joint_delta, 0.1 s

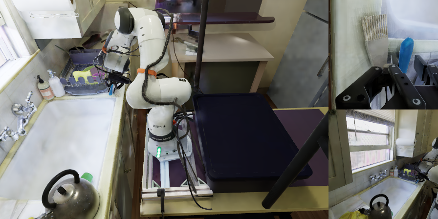R joints -80 41 21 -114 29 158 -11, 354 -519 24, 40 7 -91, 90 15 41, 28. Camera -13 617 852, -1 -75 -67, -100 1 0

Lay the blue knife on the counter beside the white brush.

R497439497453501504503508
